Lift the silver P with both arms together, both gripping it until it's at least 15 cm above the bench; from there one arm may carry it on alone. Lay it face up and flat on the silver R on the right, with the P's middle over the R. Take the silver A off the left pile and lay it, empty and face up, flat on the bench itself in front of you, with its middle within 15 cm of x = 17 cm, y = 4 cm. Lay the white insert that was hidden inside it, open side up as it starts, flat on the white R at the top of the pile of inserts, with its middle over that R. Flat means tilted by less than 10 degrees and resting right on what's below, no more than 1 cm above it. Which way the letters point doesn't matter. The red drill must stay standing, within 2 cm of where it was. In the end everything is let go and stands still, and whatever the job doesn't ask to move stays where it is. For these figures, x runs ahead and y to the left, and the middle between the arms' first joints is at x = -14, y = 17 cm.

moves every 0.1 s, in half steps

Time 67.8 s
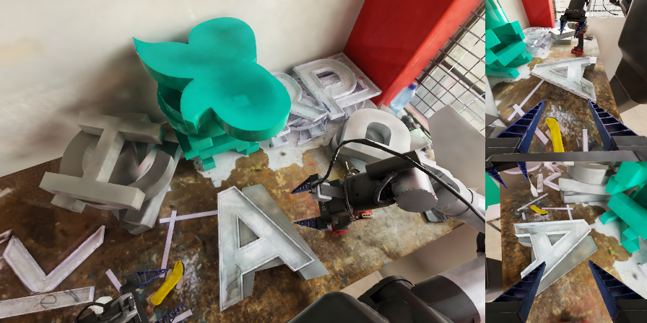C562 R535668297424565498497500600087e643625265 L457667248574543551556501417089e429669164

R455532449498476499500 L437478478500492500500
R472522465500484500500 L460486486
R474524466500486500500 L461484484
R464530457500480500500 L449480477501496498500
R460536449499476497500 L439474479501494498500
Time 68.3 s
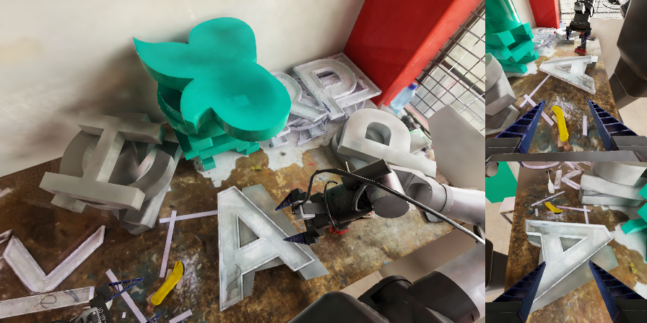C562 R526675286426565484479500598087e637619272 L445662243572543554559501420089e426663162

R476524467499486497500 L460484486e491470485
R476524467498486499500 L471486491500496500500e493472486
R469528462500482500500 L475492488
R474532462499484497500 L475490488
R479526469498486499500 L477490492
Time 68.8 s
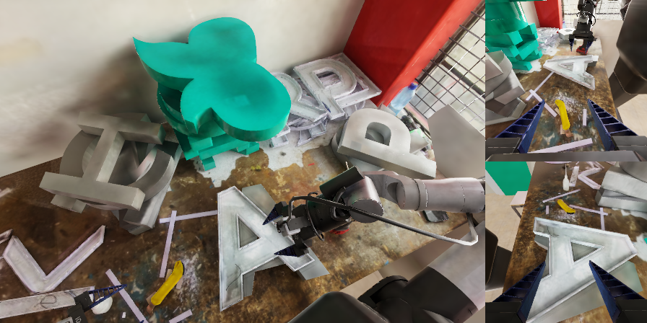C562 R519681278429565475466500594087e629611279 L438659240571543555561501421089e425658160

R488518479500490500500 L485492495500498500500
R491514487500494500500 L495496498
R489512486500494500500
R489512486498494499500
R492510490
